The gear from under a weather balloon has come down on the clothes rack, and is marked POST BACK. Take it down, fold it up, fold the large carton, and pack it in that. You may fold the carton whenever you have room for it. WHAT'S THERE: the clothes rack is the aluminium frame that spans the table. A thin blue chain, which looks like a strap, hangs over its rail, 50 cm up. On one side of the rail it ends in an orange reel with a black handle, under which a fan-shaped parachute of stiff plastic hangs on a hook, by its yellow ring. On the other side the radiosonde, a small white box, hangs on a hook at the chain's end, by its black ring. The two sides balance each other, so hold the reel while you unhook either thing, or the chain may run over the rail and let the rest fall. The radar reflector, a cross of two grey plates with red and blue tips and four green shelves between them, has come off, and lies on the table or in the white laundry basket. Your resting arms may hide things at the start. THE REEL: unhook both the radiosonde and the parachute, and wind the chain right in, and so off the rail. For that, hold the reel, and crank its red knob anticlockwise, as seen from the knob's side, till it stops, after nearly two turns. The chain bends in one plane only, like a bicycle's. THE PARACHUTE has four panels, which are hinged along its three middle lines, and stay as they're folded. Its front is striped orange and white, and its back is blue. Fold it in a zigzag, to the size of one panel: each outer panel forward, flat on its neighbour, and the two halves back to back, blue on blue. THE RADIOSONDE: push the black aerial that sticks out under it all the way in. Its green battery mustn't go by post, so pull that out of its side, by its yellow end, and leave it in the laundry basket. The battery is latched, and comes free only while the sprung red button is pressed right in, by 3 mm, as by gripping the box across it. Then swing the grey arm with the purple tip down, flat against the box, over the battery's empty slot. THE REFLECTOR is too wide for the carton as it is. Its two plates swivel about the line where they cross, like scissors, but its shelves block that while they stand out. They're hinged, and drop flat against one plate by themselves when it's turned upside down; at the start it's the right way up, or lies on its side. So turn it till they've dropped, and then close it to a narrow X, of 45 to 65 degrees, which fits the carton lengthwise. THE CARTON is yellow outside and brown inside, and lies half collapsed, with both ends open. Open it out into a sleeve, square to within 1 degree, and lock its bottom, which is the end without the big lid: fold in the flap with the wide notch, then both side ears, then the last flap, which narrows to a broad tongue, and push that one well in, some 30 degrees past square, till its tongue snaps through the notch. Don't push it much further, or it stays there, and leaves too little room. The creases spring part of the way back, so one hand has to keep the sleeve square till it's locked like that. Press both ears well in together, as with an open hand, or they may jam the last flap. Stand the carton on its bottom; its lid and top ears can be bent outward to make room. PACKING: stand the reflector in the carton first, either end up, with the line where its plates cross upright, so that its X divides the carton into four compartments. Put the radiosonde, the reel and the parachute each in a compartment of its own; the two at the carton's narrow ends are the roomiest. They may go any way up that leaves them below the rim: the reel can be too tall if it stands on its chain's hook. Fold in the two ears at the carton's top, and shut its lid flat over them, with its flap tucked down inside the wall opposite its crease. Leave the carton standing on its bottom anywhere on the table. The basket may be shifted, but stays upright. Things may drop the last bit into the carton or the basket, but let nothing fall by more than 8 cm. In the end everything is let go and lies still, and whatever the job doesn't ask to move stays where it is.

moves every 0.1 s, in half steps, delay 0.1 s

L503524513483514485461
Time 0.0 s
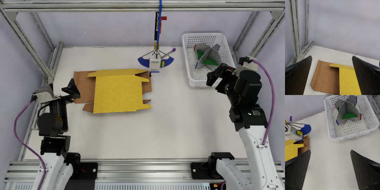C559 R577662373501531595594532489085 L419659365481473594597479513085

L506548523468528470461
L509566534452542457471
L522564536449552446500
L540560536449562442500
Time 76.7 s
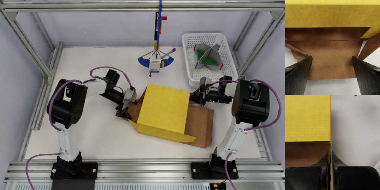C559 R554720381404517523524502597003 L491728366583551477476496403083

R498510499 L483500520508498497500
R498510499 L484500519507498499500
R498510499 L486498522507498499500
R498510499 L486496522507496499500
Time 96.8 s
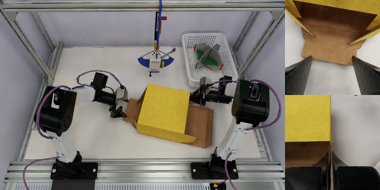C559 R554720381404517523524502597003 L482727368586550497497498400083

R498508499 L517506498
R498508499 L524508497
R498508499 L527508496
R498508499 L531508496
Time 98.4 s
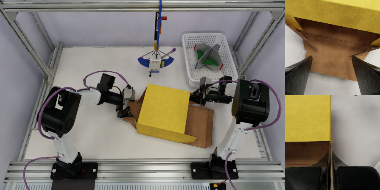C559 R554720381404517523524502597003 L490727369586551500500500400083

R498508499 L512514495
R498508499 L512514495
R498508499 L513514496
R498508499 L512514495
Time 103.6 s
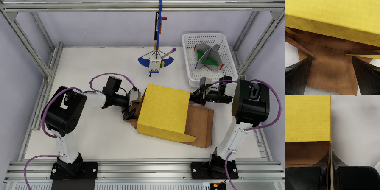C559 R554720381404517523524502597003 L497729367586551500501499400083

R498508499 L503496499
R498508499
R498508499
R498508499 L507498495498506495500
R498508499 L513496493498510490500
R498508499 L518496491498514486500
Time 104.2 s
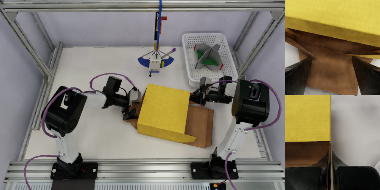C559 R554720381404517523524502597003 L498729367587550500500499400083

R498508499 L519494490498518486500
R498508499 L522492489499518484500
R498508499 L524490488498520483500
R498508499 L528488490498520481500
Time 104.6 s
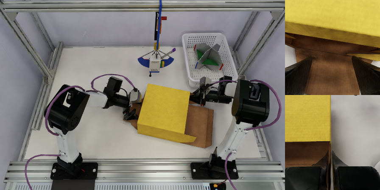C559 R554720381404517523524502597003 L500730366589545495495498400083

R498508499 L531486489498520481500
R498508499 L530484491499520484500
R498508499 L530484491501518485500
R498508499 L527484491502516488500
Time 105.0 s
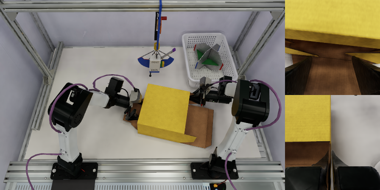C559 R554720381404517523524502597003 L503730366591539489489497401083

R498508499 L527484491502514488500
R498508499 L528484494500514487500
R498508499 L528484494499514488500
R498508499 L525482495501512489500
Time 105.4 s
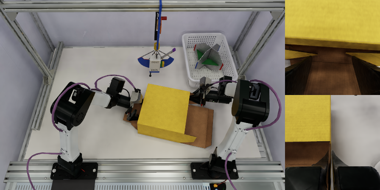C559 R554720381404517523524502597003 L505730365592535485485498401083

R498508499 L518482496501510494500
R498508499 L515482497501508494500
R498508499 L514484498501508494500
R498508499 L514484498501508494500
R498508499 L514484498501508494500
R498508499 L513484497501506494500
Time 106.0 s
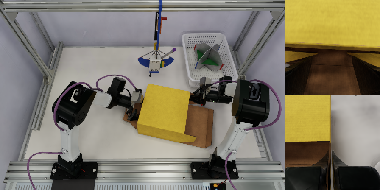C559 R554720381404517523524502597003 L506730365593534484483498401083

R498508499 L513484497501506494500
R498508499 L513484497500506496500
R498508499 L511484497500506496500
R498508499 L511484497500506496500
R498508499 L510484498500506496500
R498508499 L510486498500506496500
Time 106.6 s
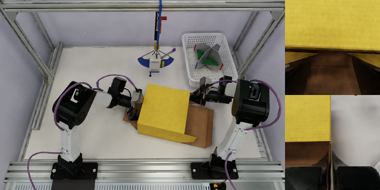C559 R554720381404517523524502597003 L506730365593534483483498402083

R498508499 L510486498500506496500
R498508499 L509488496500506496500
R498508499 L508488497
R498508499 L508488497
R498508499 L506488497
R498508499 L506488497
R498508499 L506488497
R498508499 L506488497
R498508499 L506488497
R498508499 L506488497
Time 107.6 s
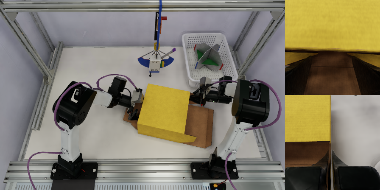C559 R554720381404517523524502597003 L507729365593533483482498402083

R498508499 L505492496
R498508499 L502496496
R498508499 L502498496
R498508499 L502498496
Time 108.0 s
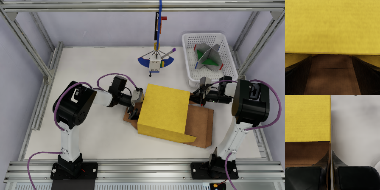C559 R554720381404517523524502597003 L507728365593532482481499402083

R498508499 L488500501
R498508499 L478498504
R498508499 L467498508499504497500
R498508499 L456500511
R498508499 L452504514
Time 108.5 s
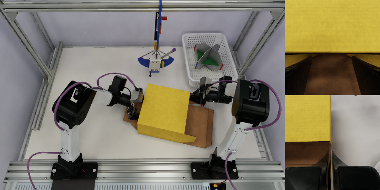C559 R554720381404517523524502597003 L507727364593530478478499403083

R498508499 L449510516
R498508499 L450516514498494508500
R498508499 L450518514498494512500
R498508499 L451520513497494514500
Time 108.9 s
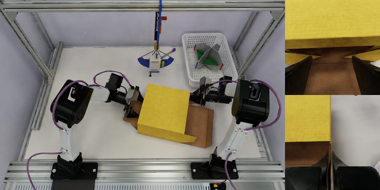C559 R554720381404517523524502597003 L503725366593528476475501403083

R498508499 L448520514497492514500
R498508499 L447524511497492514500
R498508499 L444526507494492515500
R498508499 L444522509494492515500
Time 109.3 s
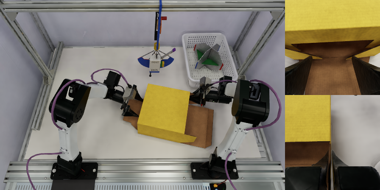C559 R554720381404517523524502597003 L499724367593529477475502403083

R498508499 L443520511494492515500
R498508499 L424504512495486518500
R498508499 L407490515495482522500
R498508499 L418494510496482521500
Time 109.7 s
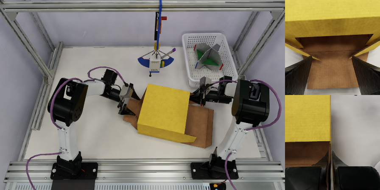C559 R554720381404517523524502597003 L494724369593531478476502403083

R498508499 L438494506499486520500
R498508499 L461498502502492517500
R498508499 L469506500500494518500
R498508499 L468508501500494518500
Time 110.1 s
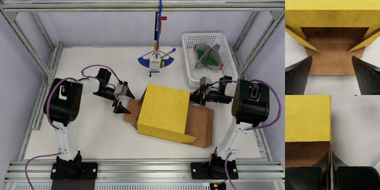C559 R554720381404517523524502597003 L489722370593531481480500402083

R498508499 L469508504501492516500
R498508499 L469510504502492517500
R498508499 L470512502502492517500
R498508499 L470512502501492516500
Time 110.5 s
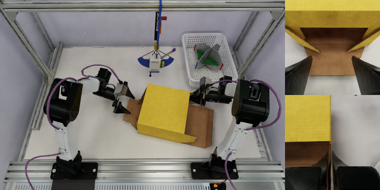C559 R554720381404517523524502597003 L489721370593531480479500402083

R498508499 L470512502501492516500
R498508499 L470512502501492516500
R498508499 L470512502501492516500
R498508499 L470512502501492516500
R498508499 L470512502501492516500
R498508499 L470512502501492516500
R498508499 L471512503501492516500
R498508499 L475510501500494513500
R498508499 L484512496499496511500
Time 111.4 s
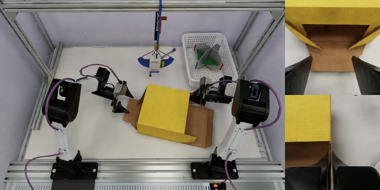C559 R554720381404517523524502597003 L487721371592535483482501402083

R498508499 L490514493496498507500
R498508499 L490512493497498505500
R498508499 L492512494497498505500
R498508499 L492510494497498505500
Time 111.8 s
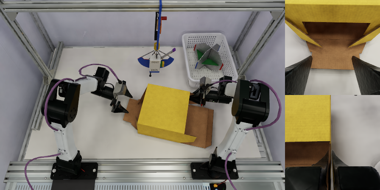C559 R554720381404517523524502597003 L486721371592536484482500402083

R498508499 L492510494
R498508499 L494508495
R498508499 L494508495
R498508499 L493508496
R498508499 L493508496
R498508499 L491508500484490505460
R498508499 L489508503472482506460
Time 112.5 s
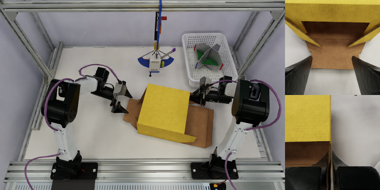C559 R554720381404517523524502597003 L486721371592537484482500402078

R498508499 L486508506461472507460
R498508499 L484508510453468507460
R498508499 L485506512449466507460
R498508499 L487500516450464506474
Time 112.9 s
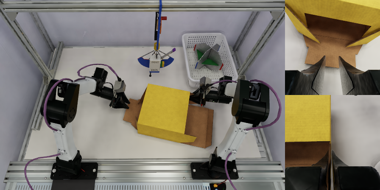C559 R554720381404517523524502597003 L485722371592536487493483402013

R498508499 L489502517450464506500
R498508499 L487504516449462507500
R498508499 L488502519449462507500
R498508499 L487502520452462506500
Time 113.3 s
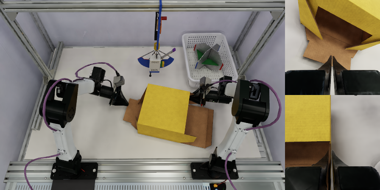C559 R554720381404517523524502597003 L483722373593536493508461408000

R498508499 L487502520452462506500
R498508499 L487502520452462506500
R498508499 L487502520452462506500
R498508499 L487502520452462506500
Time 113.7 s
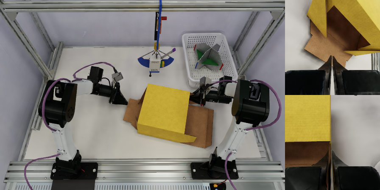C559 R554720381404517523524502597003 L482722375593537499523442422000

R498508499 L485502519452462506500
R498508499 L485504519452462506500
R498508499 L487504520452462506500
R498508499 L487504520452462506500
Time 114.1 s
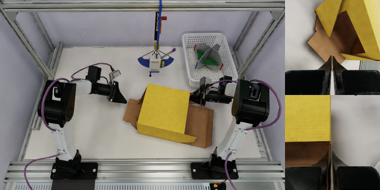C559 R554720381404517523524502597003 L480721376592540505535427442000

R498508499 L487506520452462506500
R498508499 L486506522452462506500
R498508499 L486506522452460506500
R498508499 L485506524453460507500
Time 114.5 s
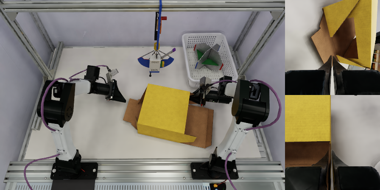C559 R554720381404517523524502597003 L479721378590544509544417467000

R498508499 L486506527453460507500
R498508499 L486506527453460507500
R498508499 L485510524458464507500
R498508499 L485512524461468507500
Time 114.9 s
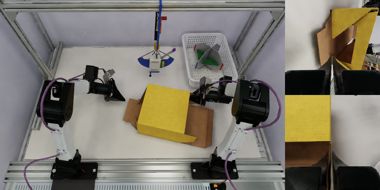C559 R554720381404517523524502597003 L478722379587548513549413493000

R498508499 L485522524472476506500
R498508499 L486532522482482504500
R498508499 L490546520491488504500
R498508499 L491558518493492505500
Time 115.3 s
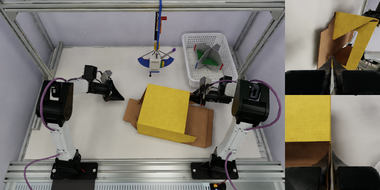C559 R554720381404517523524502597003 L477722380585551515550414508000

R498508499 L494564515495494504500
R498508499 L496562512497494505500
R498508499 L498556512500494504500
R498508499 L498546508500494504500
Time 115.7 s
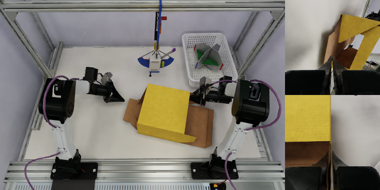C559 R554720381404517523524502597003 L476727381585551515550414510000

R498508499 L499546506498496504500
R498508499 L498546504495496504500
R498508499 L501550503495496504500
R498508499 L502550501495496504500
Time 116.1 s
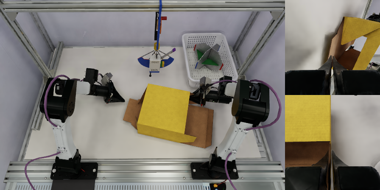C559 R554720381404517523524502597003 L476729381584551516550414510000

R498508499 L502548501497496505500
R498508499 L500542500497496505500
R498508499 L500538500497496505500
R498508499 L501534498495498504500
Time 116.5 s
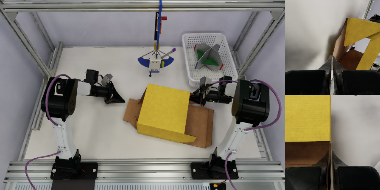C559 R554720381404517523524502597003 L476731382584551517550414510000

R498508499 L501534498495498504500
R498508499 L501534498495498504500
R498508499 L501534498495498504500
R498508499 L501532498495498504500
R498508499 L501532498495498504500
R498508499 L501532498495498504500
R498508499 L501532498495498504500
R498508499 L501532498495498504500
R498508499 L501528498495498504500
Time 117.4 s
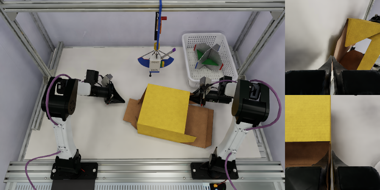C559 R554720381404517523524502597003 L476733382584552517551414510000

R498508499 L500518500
R498508499 L502506501
R498508499
R498508499
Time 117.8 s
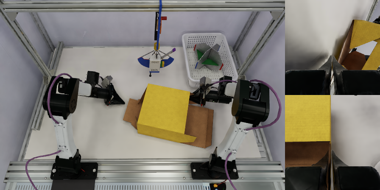C559 R554720381404517523524502597003 L476735382583553517552415512000

R498508499
R498508499
R498508499 L508504497
R498508499 L513508496
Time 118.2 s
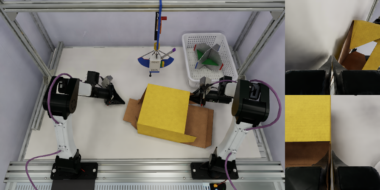C559 R554720381404517523524502597003 L476736382583553517552415512000

R498508499 L521508495
R498508499 L523508494
R498508499 L527506496
R498508499 L526502498
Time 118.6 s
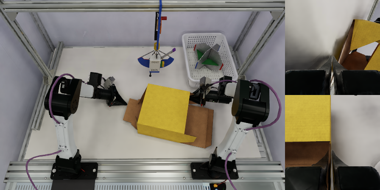C559 R554720381404517523524502597003 L479737380583554516552416512000

R498508499 L524494501
R498508499 L522488500
R498508499 L515472501
R498508499 L513454500
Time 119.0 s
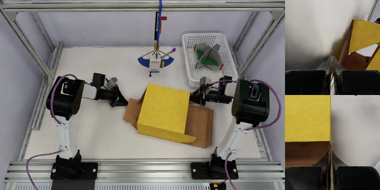C559 R554720381404517523524502597003 L483737380583554516552416512000

R498508499 L508446502510506498500
R498508499 L505438503518512500500
R498508499 L506440505530522500500
R498508499 L505446507539532498500
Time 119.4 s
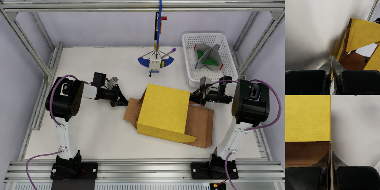C559 R554720381404517523524502597003 L483735379582555515553416512000

R498508499 L508448511547540497500
R498508499 L506450510549544496500
R498508499 L508452506552546495500
R498508499 L508456502550548494500
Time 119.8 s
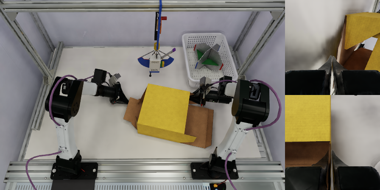C559 R554720381404517523524502597003 L483732380583555512556417491000

R498508499 L507460499548548494500
R498508499 L507460499547548495500
R498508499 L508464497535538493500
R498508499 L507470495524526492500
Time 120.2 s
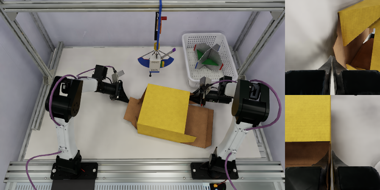C559 R554720381404517523524502597003 L483730381584554508553423464000

R498508499 L508474493514518491500
R498508499 L507474495507512490500
R498508499 L509474496505510491500
R498508499 L508474497505510491500
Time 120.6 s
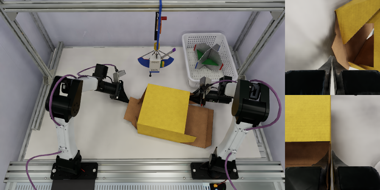C559 R554720381404517523524502597003 L483730381584554506551425457000

R498508499 L508474497505508491500
R498508499 L509474500505508491500
R498508499 L509474500505508491500
R498508499 L509474500505508491500
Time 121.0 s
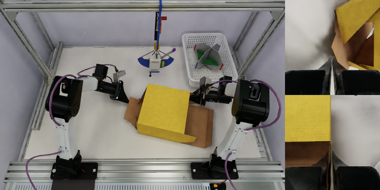C559 R554720381404517523524502597003 L483730381584554505550425457000

R498508499 L509474500505508491500
R498508499 L509474500505508491500
R498508499 L509474500505508491500
R498508499 L509474500505506491500
R498508499 L509476500505506491500
R498508499 L509476500505506491500
